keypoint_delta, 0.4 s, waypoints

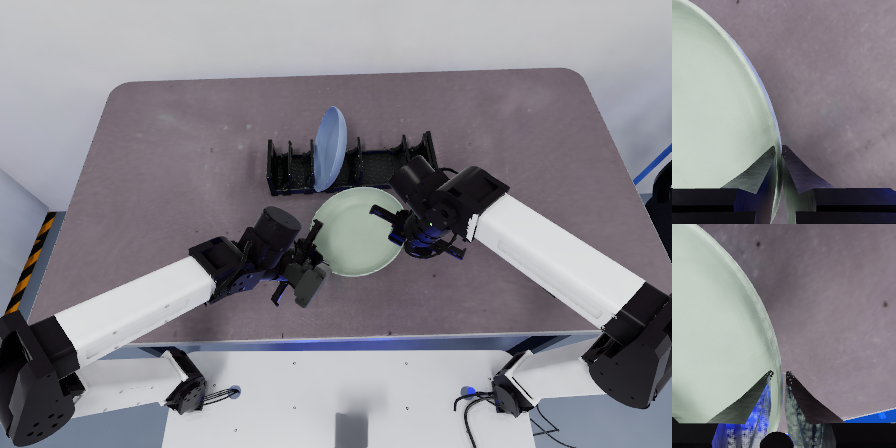R 109 661 328, -19 96 21, 88 26 -40, 8. L -40 700 306, 57 76 30, -51 62 -60, 3. Camera 818, -2 87 49, 100 2 0

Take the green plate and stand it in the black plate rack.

R499500499490497506515504495 L499500500503498504498503498
